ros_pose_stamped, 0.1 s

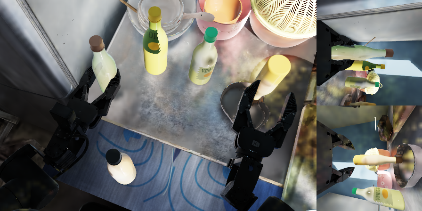R 504 -160 201, 99 -5 12, 5 100 0, 69. L 451 229 110, 100 -6 -2, -6 -100 0, 47. Camera 156 -22 850, 32 12 -94, 36 -93 0
right_pose: {position: {x: 0.5035, y: -0.1600, z: 0.2010}, orientation: {x: 0.016, y: 0.662, z: -0.020, w: 0.749}}
right_gripper: {position: 0.0695}
left_pose: {position: {x: 0.4510, y: 0.2290, z: 0.1097}, orientation: {x: 0.714, y: -0.021, z: 0.700, w: 0.023}}
left_gripper: {position: 0.0469}

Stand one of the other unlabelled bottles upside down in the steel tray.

right_pose: {position: {x: 0.5035, y: -0.1601, z: 0.2010}, orientation: {x: 0.017, y: 0.661, z: -0.020, w: 0.750}}
right_gripper: {position: 0.0697}
left_pose: {position: {x: 0.4528, y: 0.2303, z: 0.1163}, orientation: {x: 0.709, y: -0.019, z: 0.704, w: 0.022}}
left_gripper: {position: 0.0014}
